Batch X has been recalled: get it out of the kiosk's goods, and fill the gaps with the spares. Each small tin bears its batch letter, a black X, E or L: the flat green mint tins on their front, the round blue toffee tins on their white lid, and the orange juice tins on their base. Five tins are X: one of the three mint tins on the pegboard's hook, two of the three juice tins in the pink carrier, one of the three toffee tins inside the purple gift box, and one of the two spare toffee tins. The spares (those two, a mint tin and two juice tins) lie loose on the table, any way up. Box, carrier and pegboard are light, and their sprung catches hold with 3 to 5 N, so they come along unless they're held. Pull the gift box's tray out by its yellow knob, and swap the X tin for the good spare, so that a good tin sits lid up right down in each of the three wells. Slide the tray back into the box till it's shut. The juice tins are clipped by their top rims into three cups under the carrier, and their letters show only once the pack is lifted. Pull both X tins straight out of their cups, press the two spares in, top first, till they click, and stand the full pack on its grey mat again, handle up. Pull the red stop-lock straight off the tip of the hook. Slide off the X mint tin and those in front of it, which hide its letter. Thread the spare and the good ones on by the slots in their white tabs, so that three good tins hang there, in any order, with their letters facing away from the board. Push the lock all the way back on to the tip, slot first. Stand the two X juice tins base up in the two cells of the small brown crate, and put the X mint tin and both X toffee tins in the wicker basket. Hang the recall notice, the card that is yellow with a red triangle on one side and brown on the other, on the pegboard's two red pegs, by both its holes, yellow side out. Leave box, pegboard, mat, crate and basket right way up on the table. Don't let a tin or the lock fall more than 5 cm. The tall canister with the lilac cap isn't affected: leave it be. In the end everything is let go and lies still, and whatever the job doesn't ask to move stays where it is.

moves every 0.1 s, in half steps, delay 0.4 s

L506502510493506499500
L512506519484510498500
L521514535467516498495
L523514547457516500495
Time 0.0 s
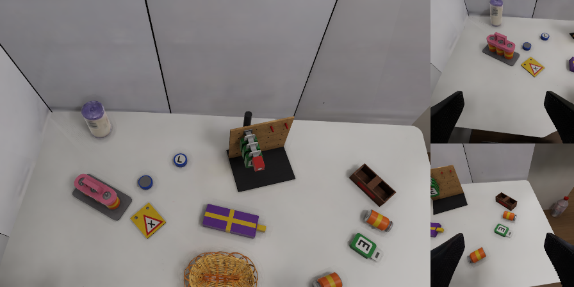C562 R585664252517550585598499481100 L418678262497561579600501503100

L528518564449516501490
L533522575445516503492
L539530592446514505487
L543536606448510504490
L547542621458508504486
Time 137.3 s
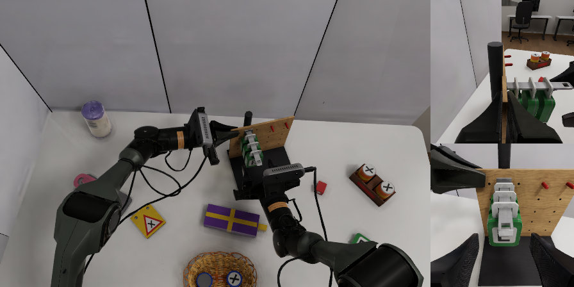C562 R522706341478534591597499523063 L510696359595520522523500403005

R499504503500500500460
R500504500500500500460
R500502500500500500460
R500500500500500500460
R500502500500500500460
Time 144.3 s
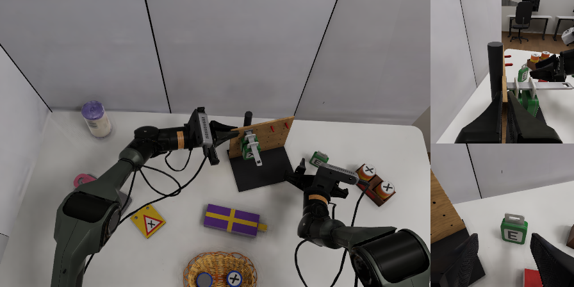C562 R563717344520546587596509473064 L510696359595520522523500403005

R427466469458454487500
R432466470461456477500
R443468471468466470500
R448470474475470465500
R461474477482480473500
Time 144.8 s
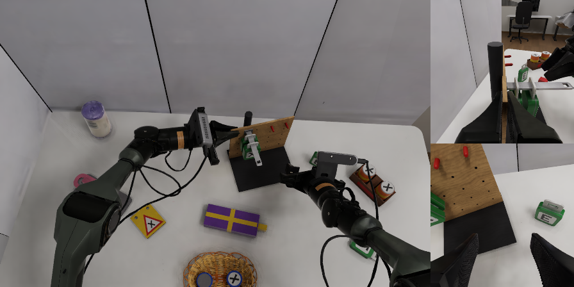C562 R550710338486570570598520500064 L510696359595520522523500403005

R472478483489486479500
R485488489494494490500
R493496492
R498500496
hold
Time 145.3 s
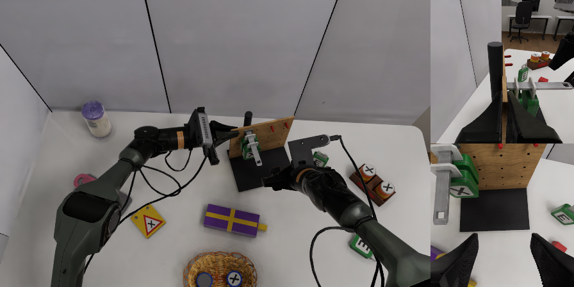C562 R539704334487585551598502521064 L510696359595520522523500403005

hold
hold
hold
hold
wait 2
R479502496
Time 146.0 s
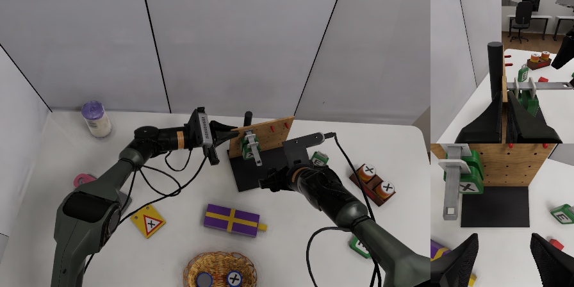C562 R538704333489586549597499524064 L510696359595520522523500403005

R460506492
R437510489
R426516487
R436512507
R450508527
R472502553500502500500
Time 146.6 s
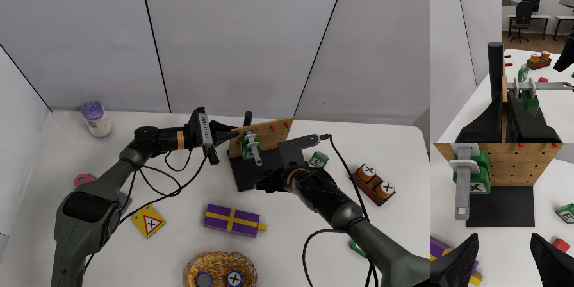C562 R534704332489586549597500523064 L510696359595520522523500403005

R487500568
R492502561
R497502551
R501504528
R505504513
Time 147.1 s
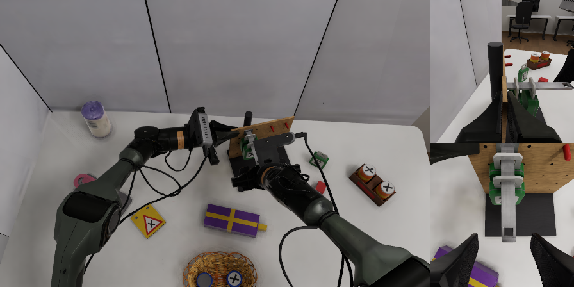C562 R522705335489586550597500523064 L510696359595520522523500403005

R506504504
R507504501
R505504502
R505504502
R504504500
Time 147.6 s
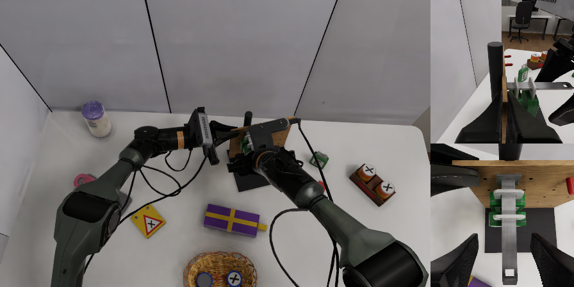C562 R520705344489586550597499523064 L510696359595520522523500403005

hold
hold
hold
hold
R498500512
R495500526
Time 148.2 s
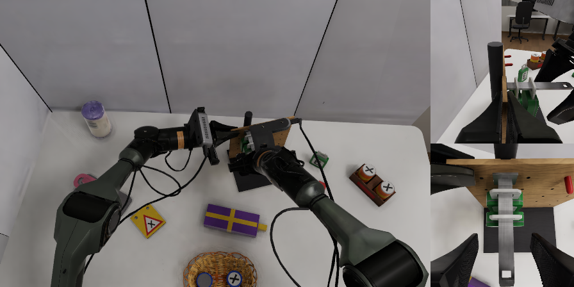C562 R521706344489586549597500523064 L510696359595520522523500403005

R493500531
R494500528
R496500517
R499500509
R499498503499500498460
R501498502499500498460
R500498500500500500460
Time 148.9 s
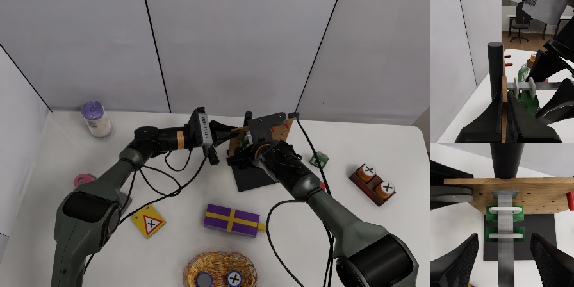C562 R520706349489586549597500523064 L510696359595520522523500403005

R498498501500498500460
R498498501500500500460
R498498501500500500460
hold
hold
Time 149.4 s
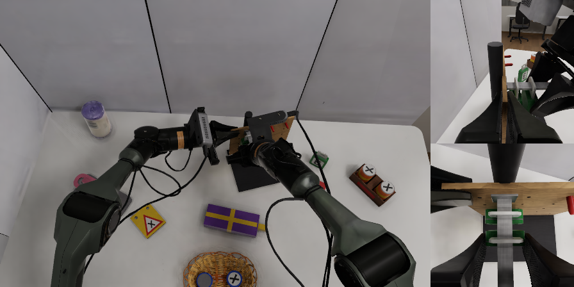C562 R520706349489587549597500522044 L510696359595520522523500403005

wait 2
R495490487503498501490
R489482474505496502490
R498486453
R503488438505498502490
R508492430
R511494426504496500490
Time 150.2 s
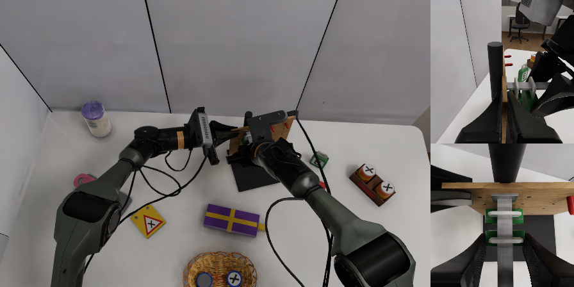C562 R520706349489587548597499523044 L510696359595520522523500403005

R513498436504496500490
R515504446502498499490
R509502468
R503498486
R498494496
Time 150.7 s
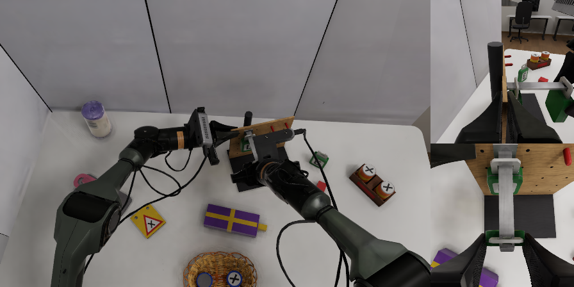C562 R523706335489587548598500522044 L510696359595520522523500403005

R497492499
R497492499
R497494499
R497496499
R497498499
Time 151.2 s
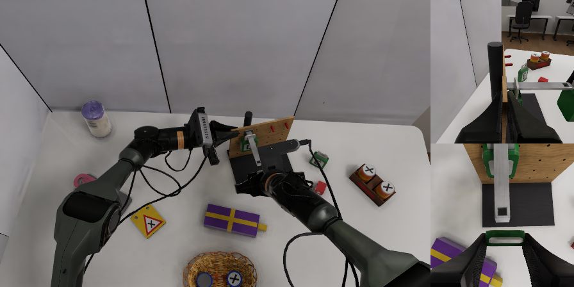C562 R525707330490588547598500521044 L510696359595520522523500403005

hold
hold
hold
hold
R504502483493506503490
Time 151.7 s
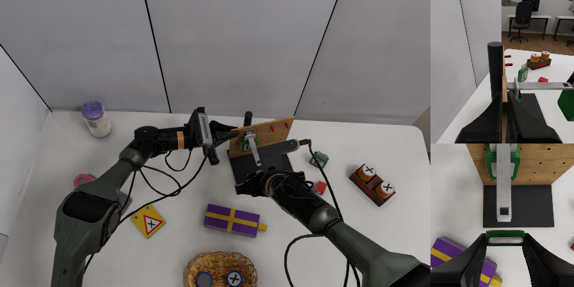C562 R524706330489587548597499523044 L510696359595520522523500403005

R507506465486512503490
R502502447474524511490
R494500433462534518490
R484500418453542521490
R473496412450546525490
R464492407448548526490
R461492404447548524490
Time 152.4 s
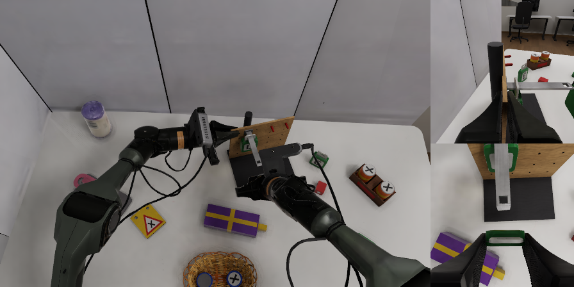C562 R525705327490588546598501520044 L510696359595520522523500403005

R459494400445548524490
R460496395444548523490
R456494397445548524490
R455496395445548524490
R456500397443546523490
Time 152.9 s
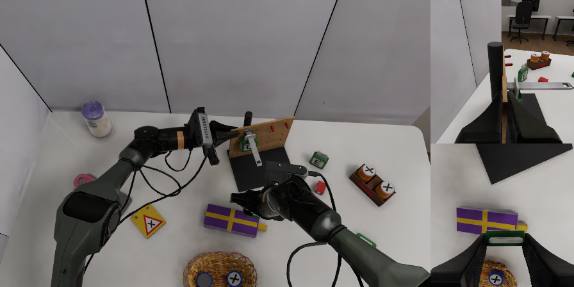C562 R520705308486597517597517482044 L510696359595520522523500403005

R454500398443546523490
R458502411445548524490
R460504423446552526490
R464514433445550524490
R464522439445548524490
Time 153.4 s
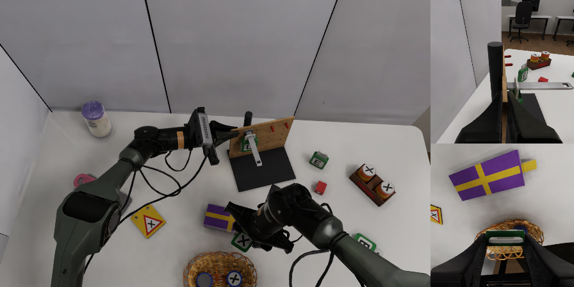C562 R511704290471595492582520446044 L510696359595520522523500403005

R475530459453542521490
R481538473460536518490
R488558487472522511490
R493574494485512506490
R497572497491506504490
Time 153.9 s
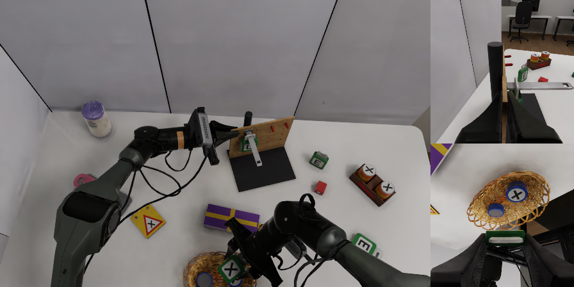C562 R505705276454585475560509421044 L510696359595520522523500403005

R497562497494504502490
R496532495495502504490
R495510493
R495502493494500502514
R497502493494502502512
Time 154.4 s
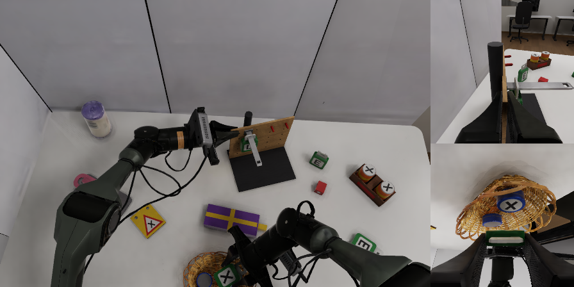C562 R503718273445578470547500412044 L510696359595520522523500403005

R497500493494502502510
R498500494494502502500
R498500494494502502500
R498502494
R499502492
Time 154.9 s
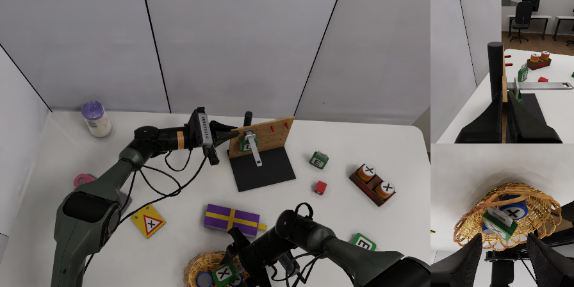C562 R503720273444578471547501412055 L510696359595520522523500403005

R500502494
R500502494
R500502496
hold
hold
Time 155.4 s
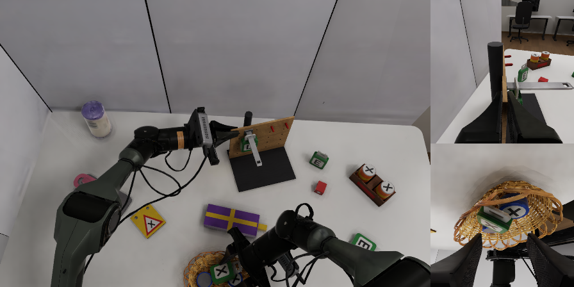C562 R502720273443577471546501411055 L510696359595520522523500403005

R504476505
R508454510
R512434513
R515422516
R512434514516498502500
R512448513528496504500
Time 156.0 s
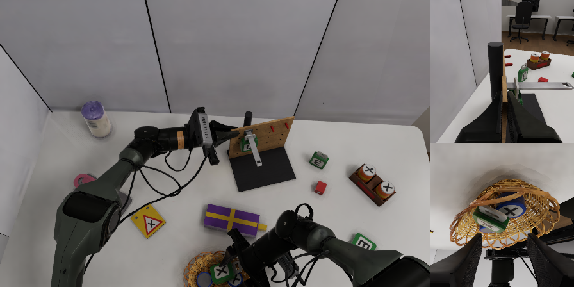C562 R502719272443576469546499411055 L510696359595520522523500403005

R521462530545500505500
R534474547560504504500
R550484566571506499500
R558486578576508495500
R566488588575510489505
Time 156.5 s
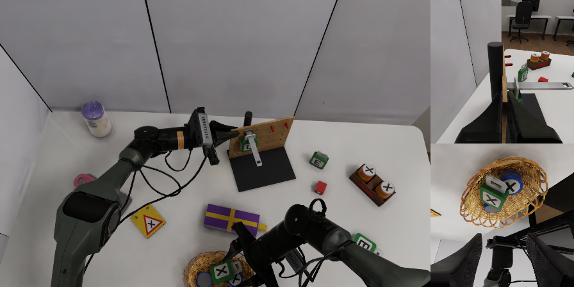C562 R504707273442577473547505412055 L510696359595520522523500403005

R573490594576510484505
R580492601573510477505
R587492607572510471500
R593492611567510464500
R598494614565510458500
